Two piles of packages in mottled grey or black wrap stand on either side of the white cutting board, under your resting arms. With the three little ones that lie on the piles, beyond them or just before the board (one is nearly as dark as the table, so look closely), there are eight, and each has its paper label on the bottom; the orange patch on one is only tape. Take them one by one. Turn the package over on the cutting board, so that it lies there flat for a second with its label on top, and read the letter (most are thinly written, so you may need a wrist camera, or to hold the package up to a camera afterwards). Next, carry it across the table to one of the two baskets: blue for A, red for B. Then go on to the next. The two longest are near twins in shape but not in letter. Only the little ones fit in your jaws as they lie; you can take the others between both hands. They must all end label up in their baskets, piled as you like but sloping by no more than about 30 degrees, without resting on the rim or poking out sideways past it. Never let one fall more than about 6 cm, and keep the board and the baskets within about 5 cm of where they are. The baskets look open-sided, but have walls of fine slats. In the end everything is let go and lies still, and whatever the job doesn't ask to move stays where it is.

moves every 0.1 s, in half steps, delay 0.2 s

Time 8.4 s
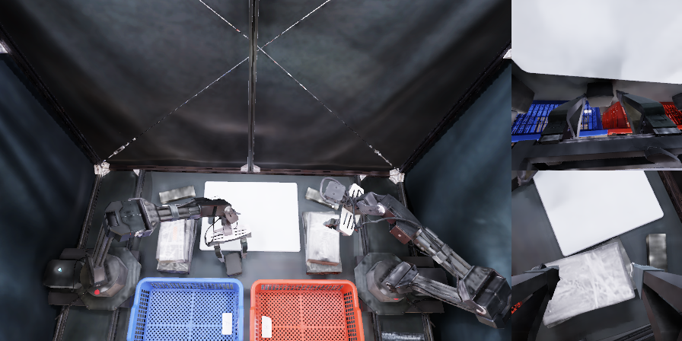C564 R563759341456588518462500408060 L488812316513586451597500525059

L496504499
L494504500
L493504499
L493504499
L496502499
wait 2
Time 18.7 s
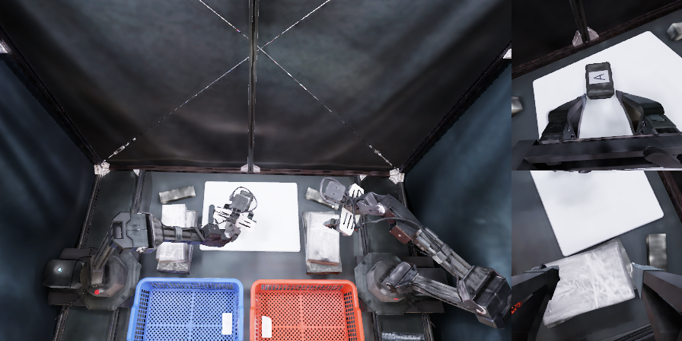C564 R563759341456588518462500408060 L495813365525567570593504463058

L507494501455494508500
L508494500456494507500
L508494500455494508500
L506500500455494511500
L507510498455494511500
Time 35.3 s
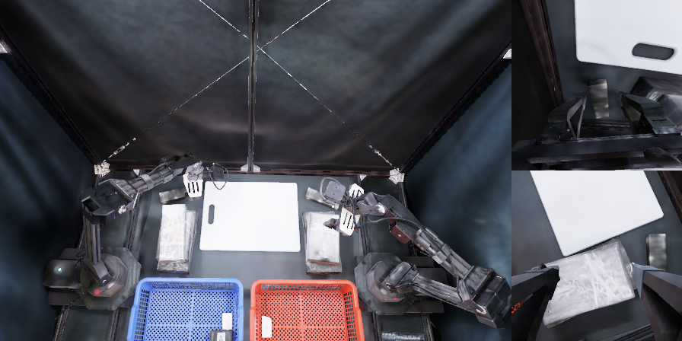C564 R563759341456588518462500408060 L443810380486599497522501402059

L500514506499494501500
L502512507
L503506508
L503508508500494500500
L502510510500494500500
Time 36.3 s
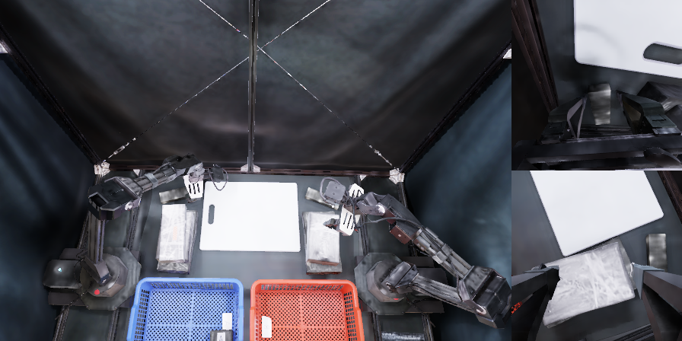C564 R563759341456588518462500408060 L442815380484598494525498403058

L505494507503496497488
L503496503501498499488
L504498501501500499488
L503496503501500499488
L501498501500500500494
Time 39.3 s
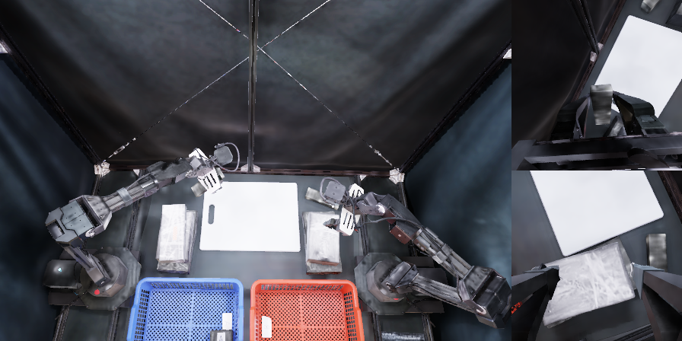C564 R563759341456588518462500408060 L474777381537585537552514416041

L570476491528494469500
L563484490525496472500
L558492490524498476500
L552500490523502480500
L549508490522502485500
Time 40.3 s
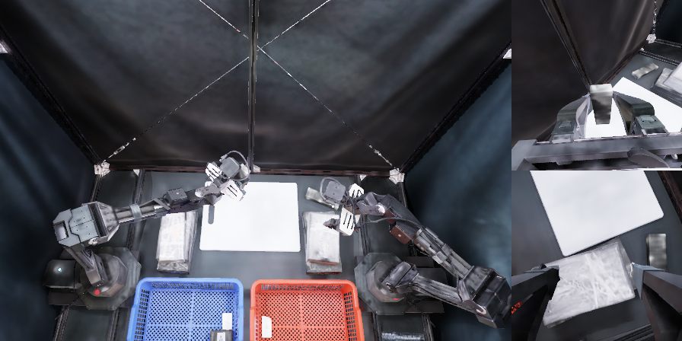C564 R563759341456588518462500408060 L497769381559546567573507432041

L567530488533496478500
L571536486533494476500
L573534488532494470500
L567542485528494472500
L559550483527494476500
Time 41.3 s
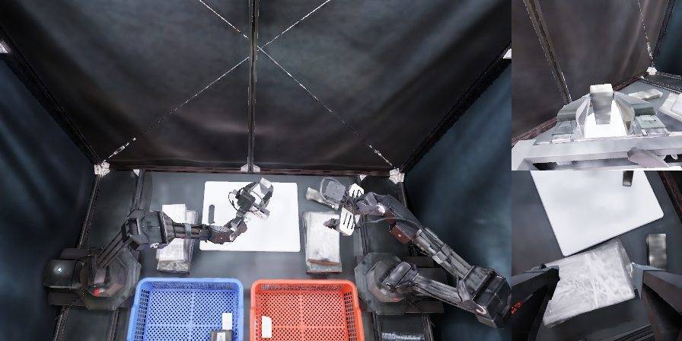C564 R563759341456588518462500408060 L516786378557501582582499443041

L462536423491504510500
L462546426478504518500
L462550431470502524500
L467554438465504530500
L469554442462504530500
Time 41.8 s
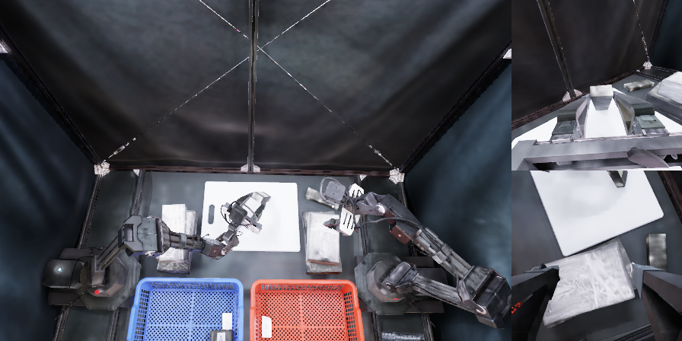C564 R563759341456588518462500408060 L509791366556507582582499443041

L472554453461504532500
L474556458459502531500
L478554464460502529500
L481550470463502526500
L488534481475502518500
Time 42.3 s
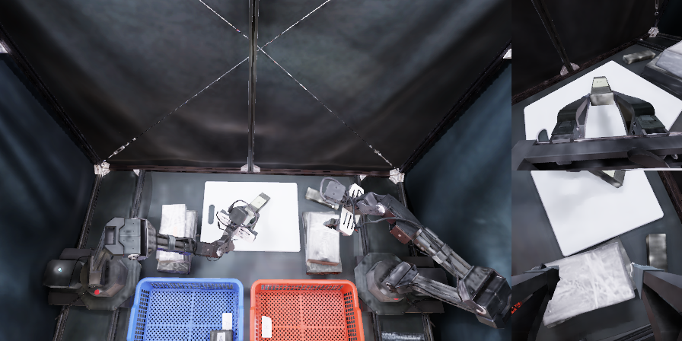C564 R563759341456588518462500408060 L504801357552542575582500443041

L492528488480500514500
L495526490484500512500
L495524493485500511500
L495522493488500511500
L494522495488500511500
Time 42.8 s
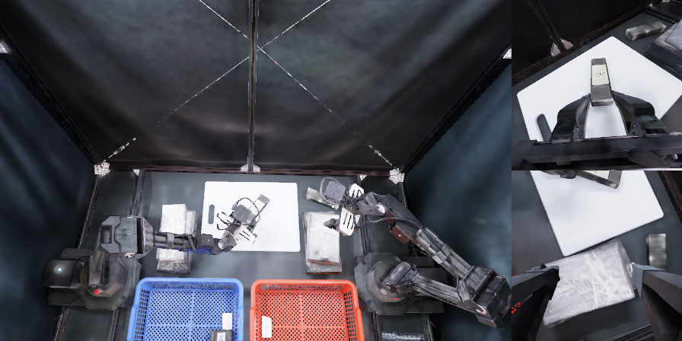C564 R563759341456588518462500408060 L502808354545561565582500442041

L494524495489502509500
L494528495489502509500
L497526497492502509500
L497522497493500507515
L497516497497500506514
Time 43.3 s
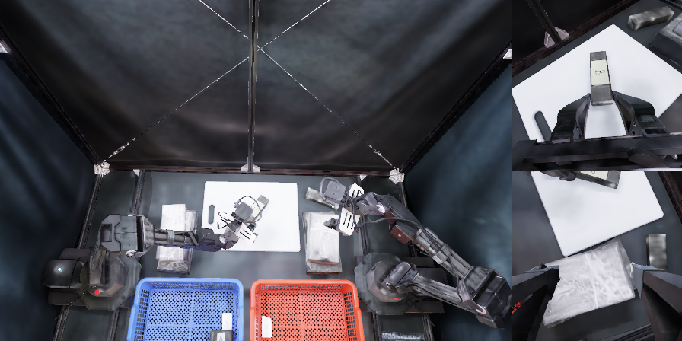C564 R563759341456588518462500408060 L501811353542569559582500442041

L499510499500502503510
L499506501
L497508500
L496508502
L496506502
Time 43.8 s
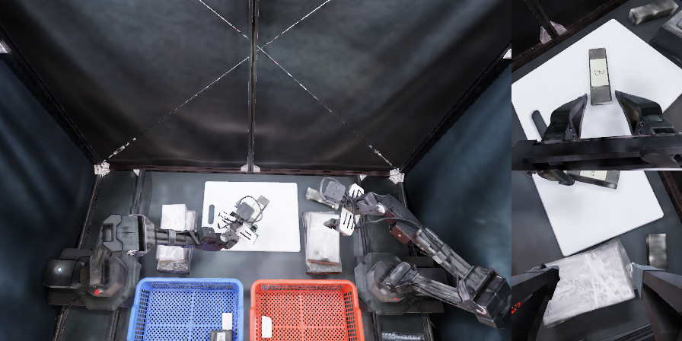C564 R563759341456588518462500408060 L501813352541571557581500442054

L497504500
L496504502
hold
hold
hold
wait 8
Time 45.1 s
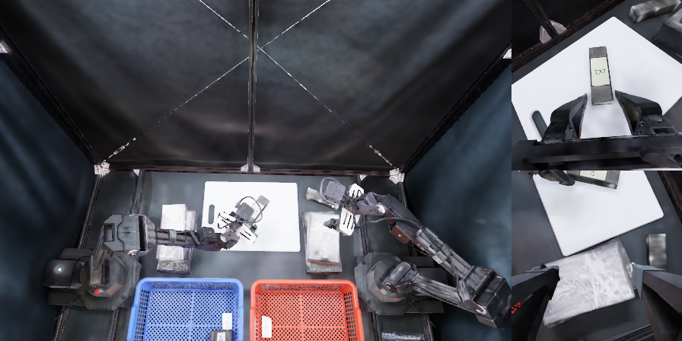C564 R563759341456588518462500408060 L501814352541571558581501442054

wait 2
L503496503497500503500
L506490508496500504500
L518482525489498506500
L529480537484498509500
L535490545478496510500
L538498545475496510500
L533504535481496507500
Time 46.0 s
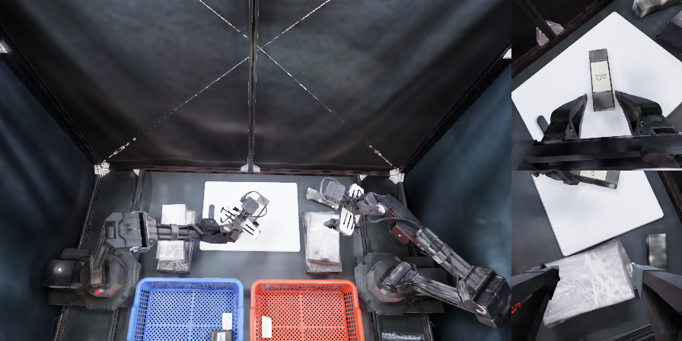C564 R563759341456588518462500408060 L502813356535578552580504440054

L527502524485496502500
L520498510492498500500
L517492505
L511494502499500499460
L510492501500500497460
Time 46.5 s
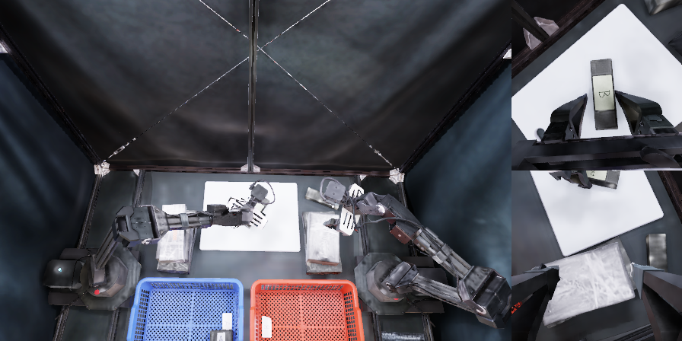C564 R563759341456588518462500408060 L506815362529586543581502442054

L510492504501502499460
L509492502501502499460
L504494501501500499460
L504496501500500497460
L506486500
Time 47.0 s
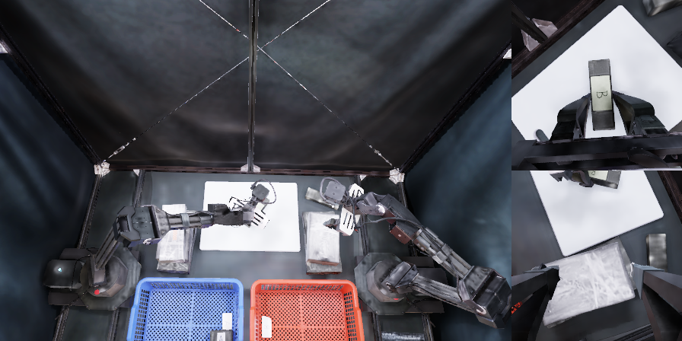C564 R563759341456588518462500408060 L507814362529586542581501442041

L506474500
L507456490501502499490
L510440480501506499490
L519426461500510497490
L525422442501514496490
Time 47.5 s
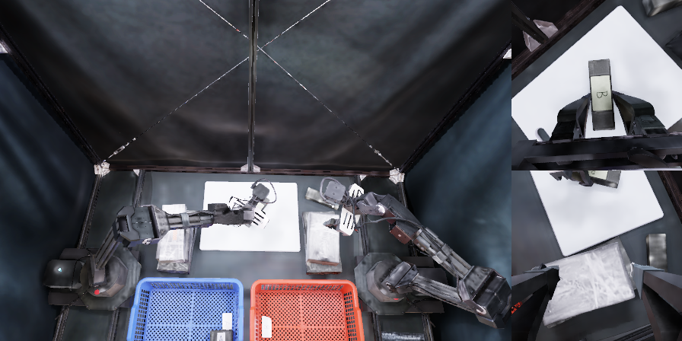C564 R563759341456588518462500408060 L507812361528586542581502441041

L533426427501516496490
L534430423501518496490
L533438422500518497490
L533440422501520496490
L534440420500520494490
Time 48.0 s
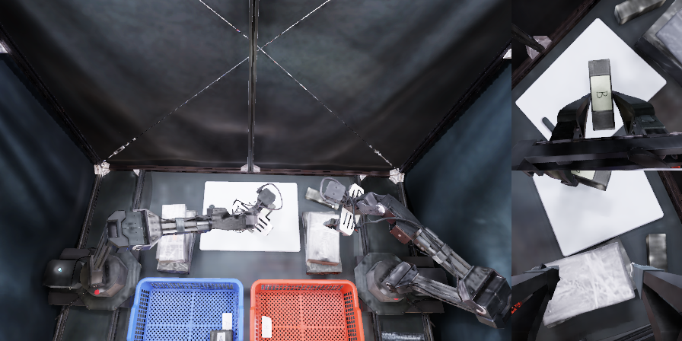C564 R563759341456588518462500408060 L511801351532586539575502434041

L534440417500520494490
L532444416501520496490
L532446416501520496490
L531448415500520497490
L532450413500520497490
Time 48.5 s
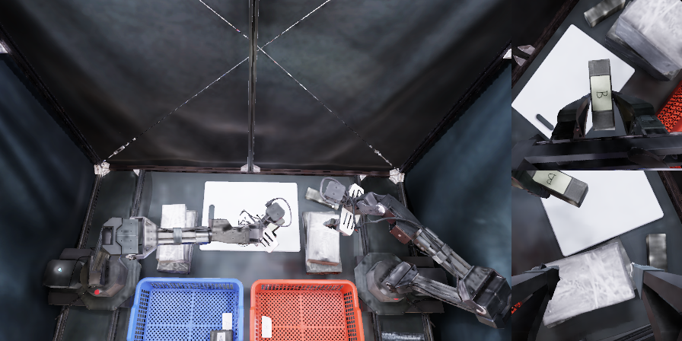C564 R563759341456588518462500408060 L517793335537586534566502425041

L532452413500520494490
L533456412500522494490
L531462412500522497490
L531464412500522497490
L529476413499520499490
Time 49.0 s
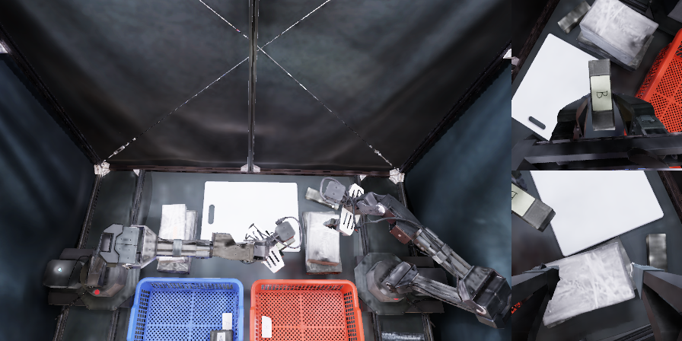C564 R563759341456588518462500408060 L524785319542586528554501416041

L532482410499520499490
L532488410500522500490
L532488408500522500490
L529492408500522500490
L529494408500520500490
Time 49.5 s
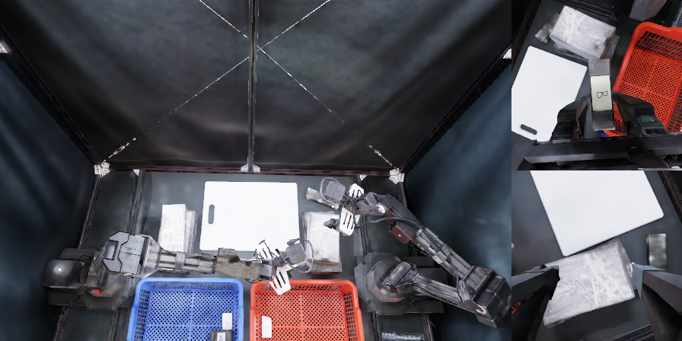C564 R563759341456588518462500408060 L530781302547586522541501409041

L529494408499522499490
L529496408499522499490
L529500408499522499490
L529500408500522497490
L528508409500522500490
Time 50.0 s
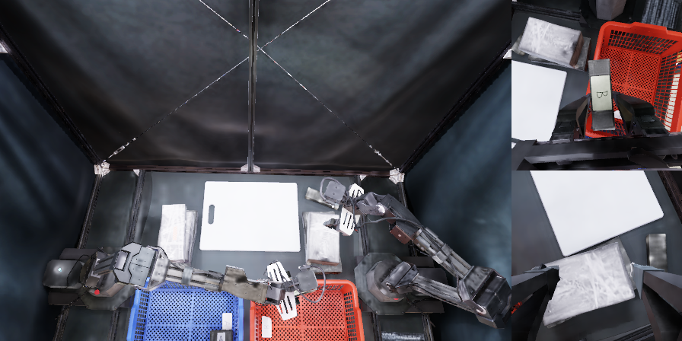C564 R563759341456588518462500408060 L537780284549586514527500404041

L528506406500522500490
L526512408500520500490
L526514408499520499490
L524522414499520499490
L522528418499518499490
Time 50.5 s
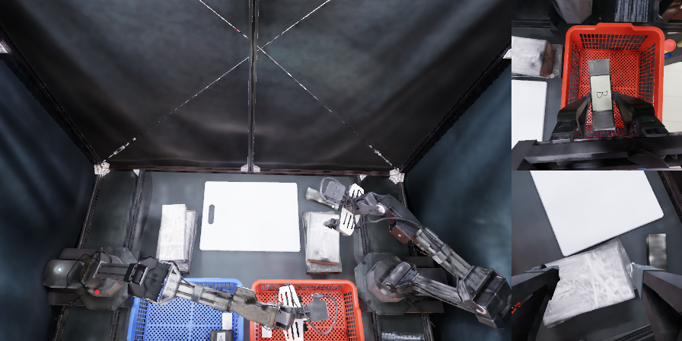C564 R563759341456588518462500408060 L543783267550586507512501401041

L516540437500514497490
L510550450500512497490
L505562470500508497490
L500572482
L496554486
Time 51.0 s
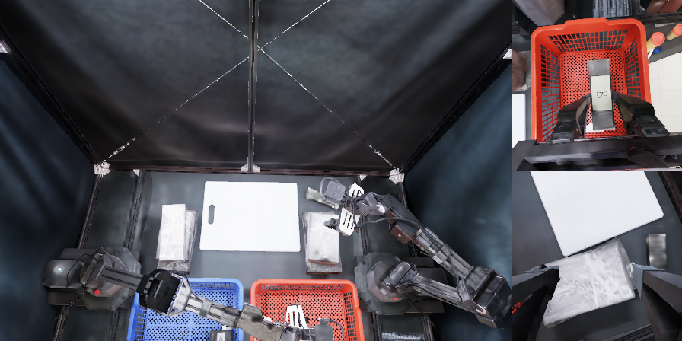C564 R563759341456588518462500408060 L547793255552586501502500400041

L496544486
L495544488
L495546490
L495532488
L495526490
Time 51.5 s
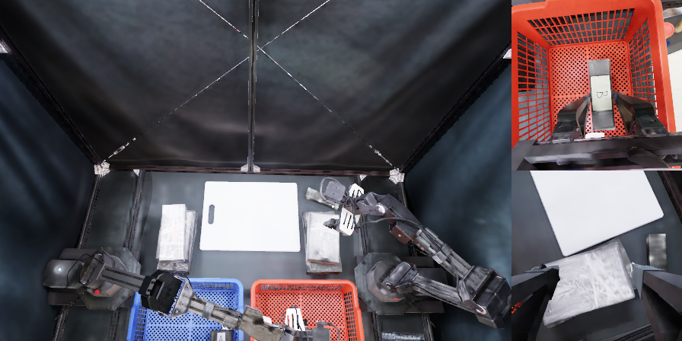C564 R563759341456588518462500408060 L547805255552586501501501400041

L495522488
L497522489
L495520488
L497518489
L495512490
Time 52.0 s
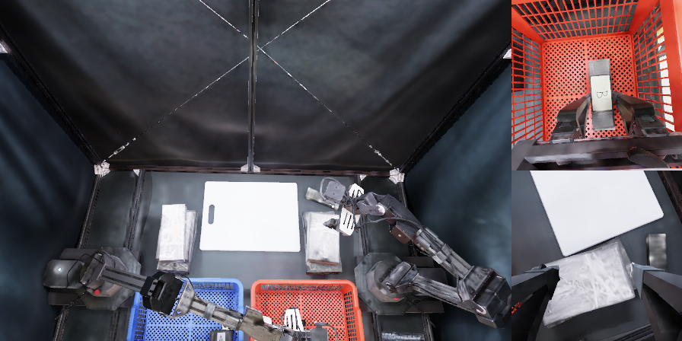C564 R563759341456588518462500408060 L547810255552586501501501400041

L495514490
L495514488
L495512488
L495506488
L495500490
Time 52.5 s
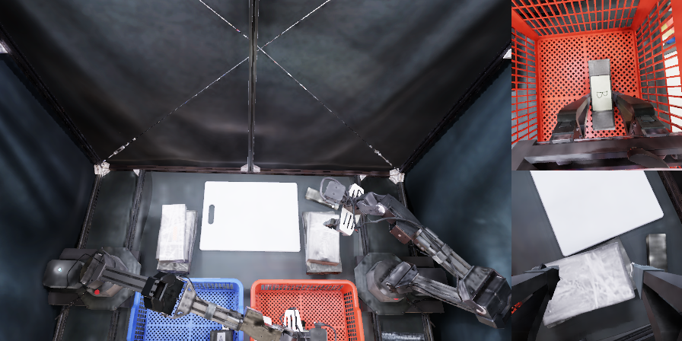C564 R563759341456588518462500408060 L547813255552586501501501400041

L494502489
L495500490
L497498489
L497496489
L494498489
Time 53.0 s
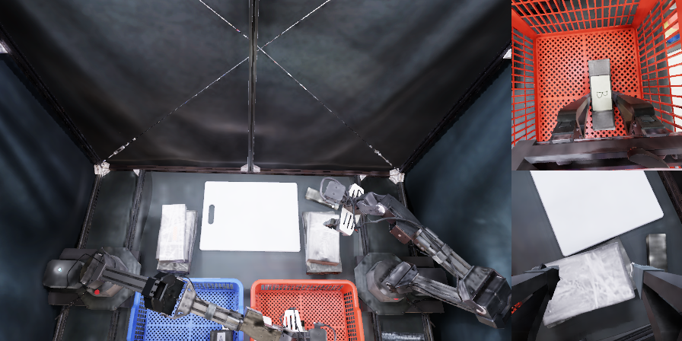C564 R563759341456588518462500408060 L547814255552586501501501400041

L495498490
L495496493
L497498495
L498498493
L500496494
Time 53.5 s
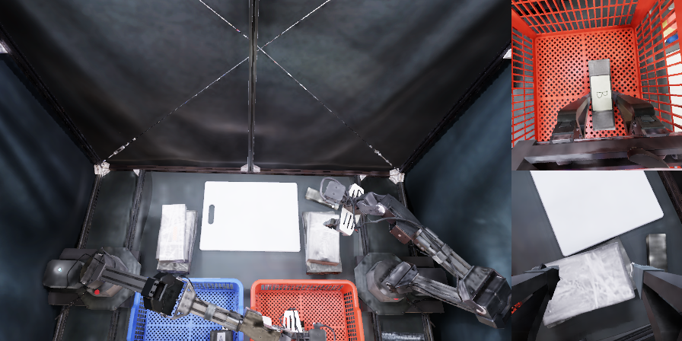C564 R563759341456588518462500408060 L547814254552585501501501400041

hold
L501496499
L501496501
hold
L501498499500500500514
L501498501499500499512
L501496501499500499510
L503498505
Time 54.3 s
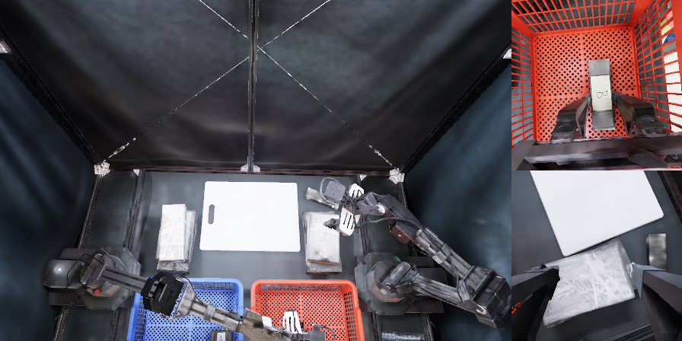C564 R563759341456588518462500408060 L546814253551586501501501400046

L503498508
L503498508
R499500510498498496500 L503486505
R500502521497498492500 L502478510
R498508538493500483500 L502448507
R497510554493500478500 L505418507
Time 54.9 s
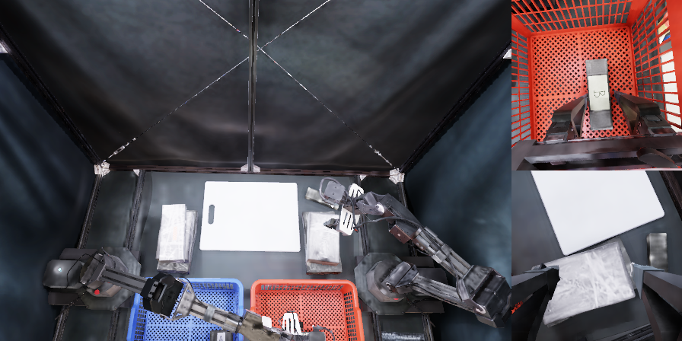C564 R563760341457589517462500407060 L546815252551586500500500400051

R498508547496500480500 L509416505
R498514547495498482500 L506412505
R498520547496498480500 L503406511499500499500
R500524548496500480500 L503406511
R499530552495500479500 L493412529497506503500
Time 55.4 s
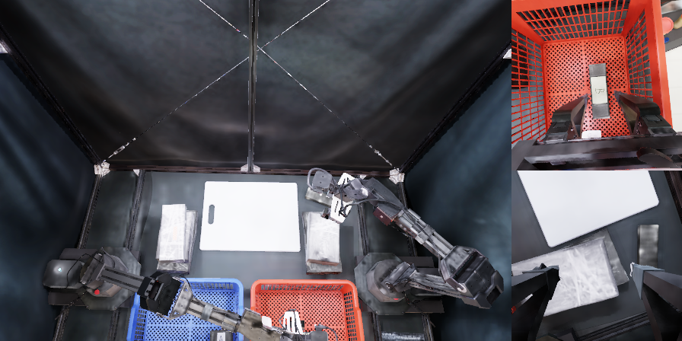C564 R562764350471595512463500407060 L545803253550587500500500400051

R498540560493498475500 L483424546495508509500
R499548561493498475500 L474436568492512512500
R499552561493498475500 L466456580491512516500
R499556558494498476500 L458470586491512516500
R500556557494498476500 L455478580488514516500
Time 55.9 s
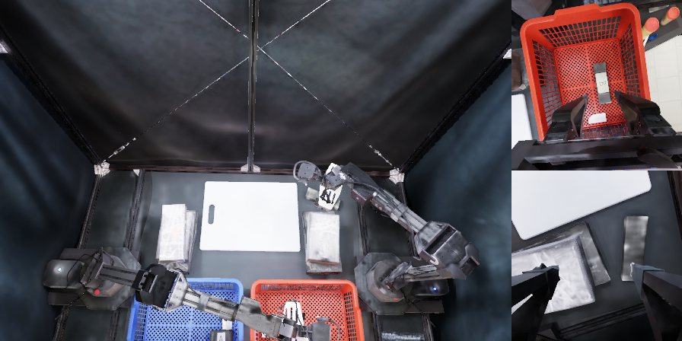C564 R561774361489599505464501407060 L541790258543590494492497400051

R500556554495500479500 L455478578484514512500
R499556552495500479500 L455480578482512511500
R499556552496500480500 L453484576481512507500
R500558551496500480500 L452484575480512504500
R498558547496500483500 L454486575480510501500
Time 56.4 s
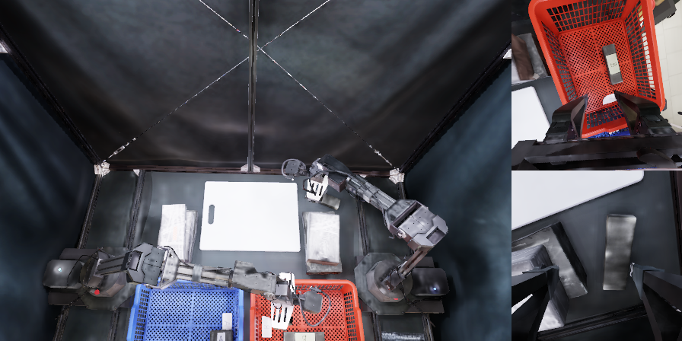C564 R561790372507600499466501406060 L531785274532593480480486403051

R500556545498500485500 L456486573477508498500
R501544538501500487500 L454488572477506496500
R502532531501502490500 L454490572477506493500
R500512521 L454488572478504488500
R499498513 L456492570478502488500
